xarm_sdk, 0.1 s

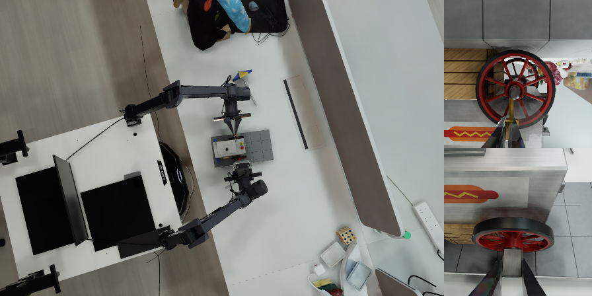R 427 -69 81, 12 79 -60, 99 -16 -2, 18. L 448 73 110, -16 -92 -35, 99 -17 -1, 11. Camera 334 -94 1469, 3 9 -100, 95 -30 0
right.set_servo_cartesian([427.5, -69.4, 80.6, -177.7, -53.1, 78.8])
right.set_gripper_position(164)
left.set_servo_cartesian([448.4, 73.1, 109.9, -178.0, 69.8, 82.1])
left.set_gripper_position(103)

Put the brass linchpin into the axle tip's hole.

right.set_gripper_position(0)
left.set_servo_cartesian([449.8, 71.7, 116.9, -180.3, 71.4, 79.9])
left.set_gripper_position(0)
